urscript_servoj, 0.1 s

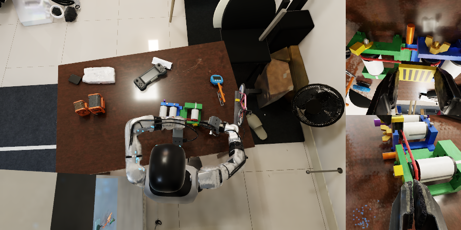R joints -31 -50 32 37 43 -25 67, 287 -154 61, 31 88 -35, 94 -34 0, 0. L joints -110 27 -99 0 11 -3 -68, 280 -24 101, 31 0 -95, 8 100 2, 47. Camera 1 -12 1078, 31 2 -95, 1 -100 -1
servoj([-0.5429, -0.8814, 0.5645, 0.6461, 0.7476, -0.4328, 1.1761]) # right
rq_move(255) # right
servoj([-1.9210, 0.4761, -1.7314, -0.0053, 0.1858, -0.0603, -1.1928]) # left
rq_move(101) # left

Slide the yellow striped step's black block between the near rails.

servoj([-0.5391, -0.8769, 0.5810, 0.6454, 0.7318, -0.4226, 1.1726]) # right
servoj([-1.9220, 0.4495, -1.7269, 0.0072, 0.1945, -0.0626, -1.1852]) # left
rq_move(250) # left
